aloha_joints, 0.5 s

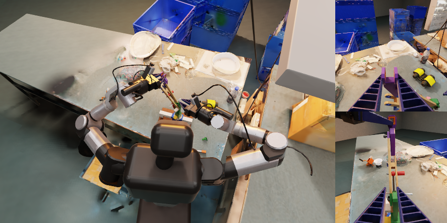R joints -102 -97 100 -138 -153 -12 -145, 420 -68 302, 62 75 -24, 77 -64 -1, 23. L joints -60 60 -19 -118 58 56 61, 524 54 399, 75 -61 -26, -63 -78 2, 28. Camera -172 -22 1221, 49 3 -87, 8 -100 1
[-1.052, 1.056, -0.333, -2.061, 1.018, 0.970, 1.064, 0.27, -1.773, -1.698, 1.743, -2.401, -2.663, -0.203, -2.527, 0.22]

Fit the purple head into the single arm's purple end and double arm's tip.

[-1.010, 1.061, -0.331, -2.040, 1.026, 0.926, 1.104, 0.00, -1.773, -1.699, 1.743, -2.403, -2.662, -0.203, -2.527, 0.23]
